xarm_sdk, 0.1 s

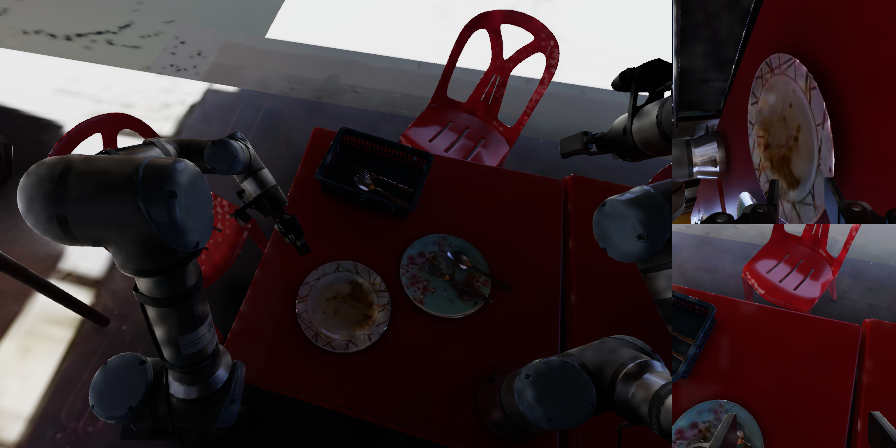R 378 -447 412, 46 -2 -89, -2 -100 1, 87. L 340 89 80, -66 -56 -49, 37 32 -87, 35. Camera -103 -2 997, 49 1 -87, 1 -100 0
right.set_servo_cartesian([378.0, -447.2, 412.0, 179.5, -27.6, -1.0])
right.set_gripper_position(848)
left.set_servo_cartesian([340.5, 88.9, 79.7, -119.4, -0.3, 130.5])
left.set_gripper_position(337)

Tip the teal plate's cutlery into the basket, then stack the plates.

left.set_servo_cartesian([341.9, 90.3, 82.6, -119.7, 0.1, 130.4])
left.set_gripper_position(342)
